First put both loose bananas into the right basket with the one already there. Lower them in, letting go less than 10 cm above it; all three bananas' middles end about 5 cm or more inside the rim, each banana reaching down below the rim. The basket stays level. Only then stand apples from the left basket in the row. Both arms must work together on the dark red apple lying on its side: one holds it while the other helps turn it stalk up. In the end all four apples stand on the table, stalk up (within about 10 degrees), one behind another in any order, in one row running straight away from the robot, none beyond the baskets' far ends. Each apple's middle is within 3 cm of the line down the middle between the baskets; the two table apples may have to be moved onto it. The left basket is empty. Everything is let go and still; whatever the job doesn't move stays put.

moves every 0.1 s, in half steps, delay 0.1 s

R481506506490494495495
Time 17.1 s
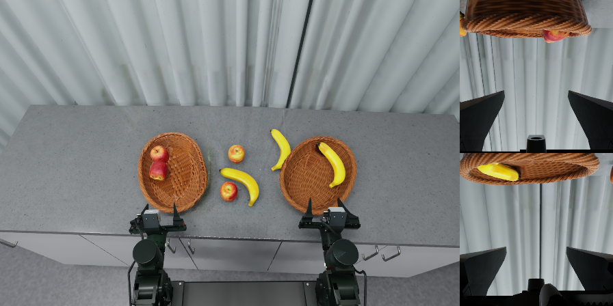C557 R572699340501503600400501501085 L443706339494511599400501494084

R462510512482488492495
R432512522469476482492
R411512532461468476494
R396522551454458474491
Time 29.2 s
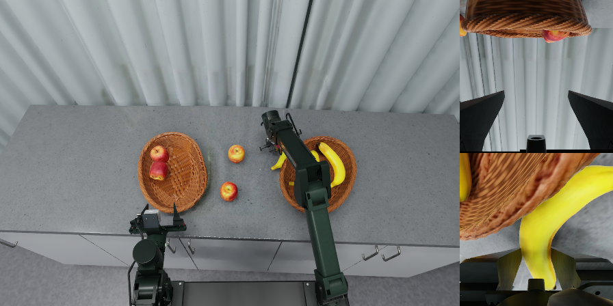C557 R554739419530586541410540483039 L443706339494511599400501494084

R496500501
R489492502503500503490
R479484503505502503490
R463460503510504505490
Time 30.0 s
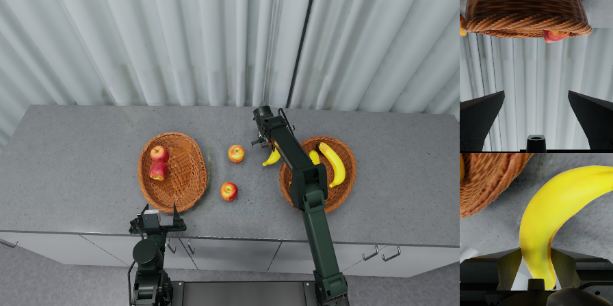C557 R545728418526585545408536484039 L443706339494511599400501494084

R516434476
R512472484
R508492491
R506496498
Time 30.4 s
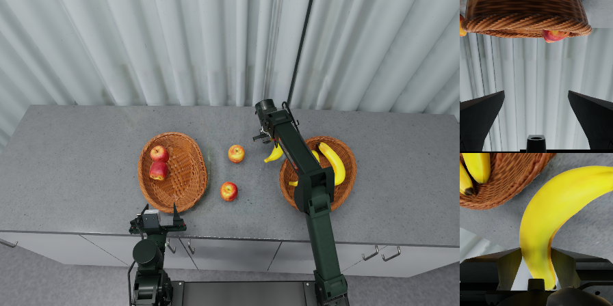C557 R546717415526584547408536486039 L443706339494511599400501494084

R504494499
R506494500
R506494500
R504494502
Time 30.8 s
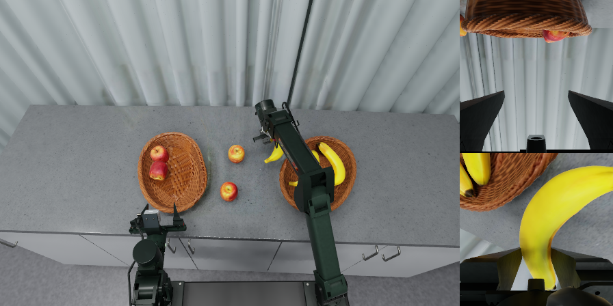C557 R546717414526585546408537486039 L443706339494511599400501494084

R503494500
R500496500
R500496500
hold
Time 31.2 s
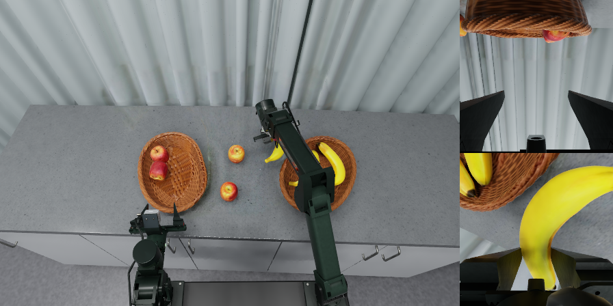C557 R546717415527584547408537487039 L443706339494511599400501494084

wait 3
R514500485497508500490
R528500471497516500490
R555502441497530500490 L512502505492502497500
R575504421496540498490 L523502512485506495500
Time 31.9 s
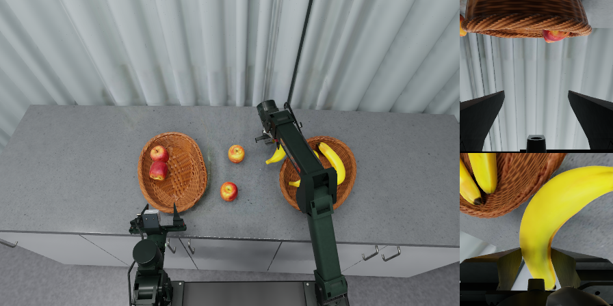C557 R550716410530585544407537492039 L444707339495512599400501495084

R590504408496554498490 L547496520470510489500
R598506399494562500490 L566492530458512486500
R601516391493568501490 L592498542440514486500
R600522389493568498490 L607508547426516485500
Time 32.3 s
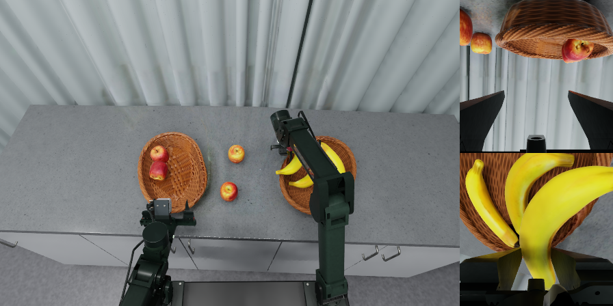C557 R567716392543586528410538522039 L455708344506537593400506504084

R587534403496550498490 L616512548418514492500
R575546413496532498490 L618518543415512497500
R549548447500516500490 L616526539416510507500
R529546472 L611532536417510517500
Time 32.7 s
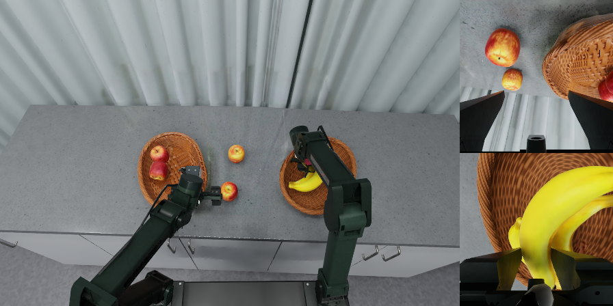C557 R583723374550586511421540546039 L478710355516578560401513509084

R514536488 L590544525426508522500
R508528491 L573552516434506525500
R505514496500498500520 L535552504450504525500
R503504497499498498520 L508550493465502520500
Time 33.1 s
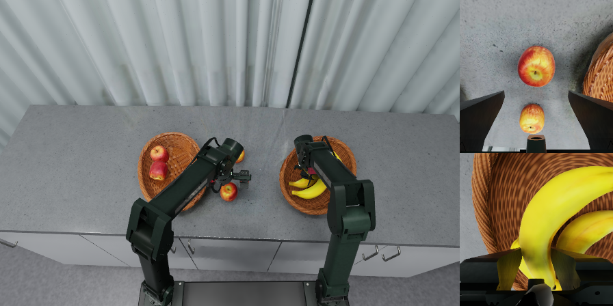C557 R586729371550586511422539549040 L497718362507598520401504510084

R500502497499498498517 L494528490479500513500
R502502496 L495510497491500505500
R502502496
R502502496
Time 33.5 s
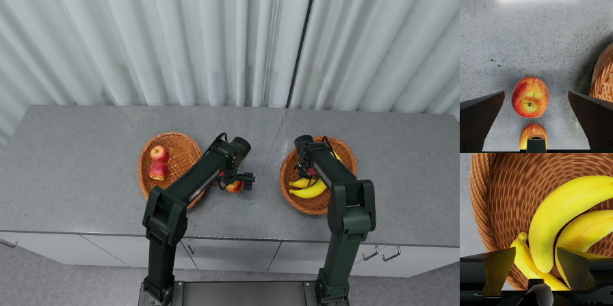C557 R586729372550586512422539549058 L497722361500600509401499511084

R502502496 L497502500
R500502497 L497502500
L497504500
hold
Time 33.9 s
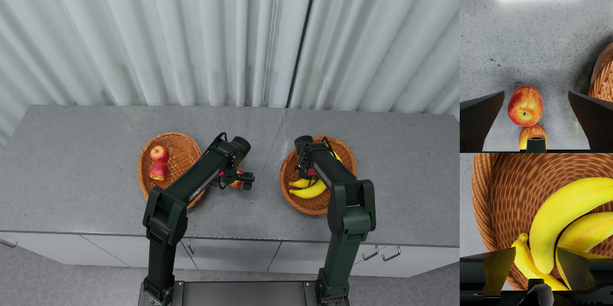C557 R586729371550586512422539548058 L497722361500600508401499511084

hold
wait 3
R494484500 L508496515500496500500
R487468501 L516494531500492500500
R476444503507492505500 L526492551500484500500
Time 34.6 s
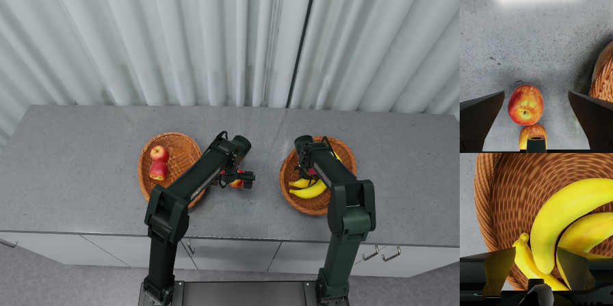C557 R586728371550586511422540547058 L498722363500600508401499510084

R467426505514486509500 L534490563498480501500
R471432507531464521513 L525504550498482501500
R477446507545446530513 L512518529497484503500
R489452515547440533520 L501514513497490503500
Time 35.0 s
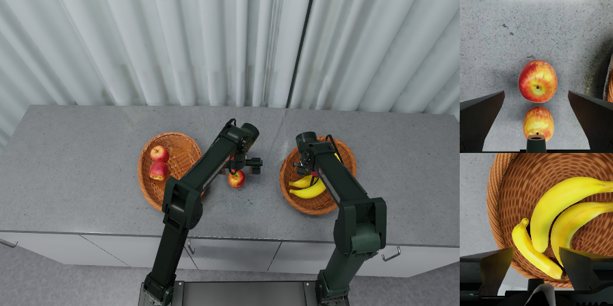C557 R581716370540587529412528539066 L505722374500600508400500501084

R496452522548442530514 L498506504
R497462518538454522508
R498470515529464515500
R493482514516478510500
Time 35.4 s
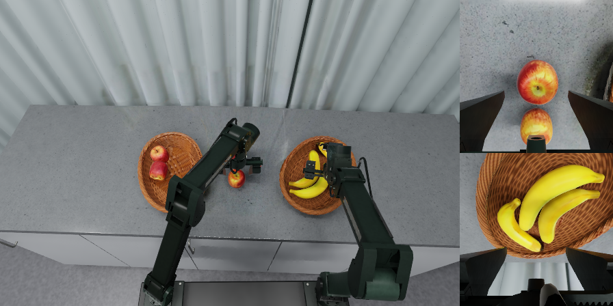C557 R583709371513581558401505517083 L505723375499600507400499498084

R491488511510488505500
R491492508505494503500
R492492507505496503500
R494492508505496503500
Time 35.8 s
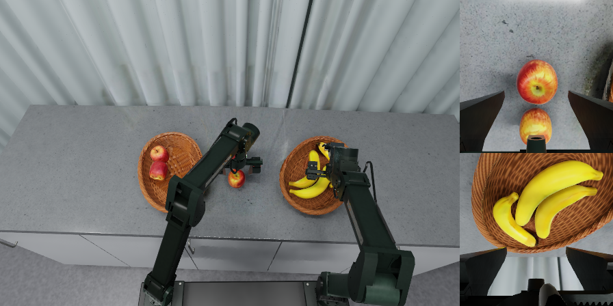C557 R583708371508579561401502511083 L504723375499600507400499497084

R494492508505496503500
R494494505
R497496503
hold
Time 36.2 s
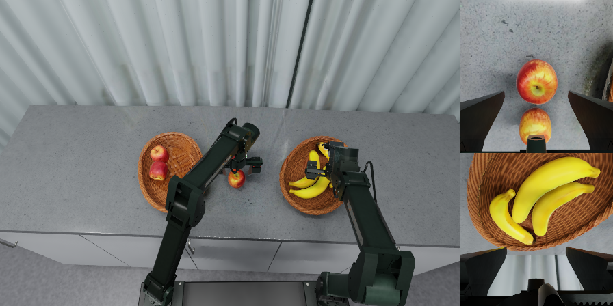C557 R582708372507578563400501510083 L504723375498600507400499497084

hold
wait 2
L500516503
L501532504
L502552509
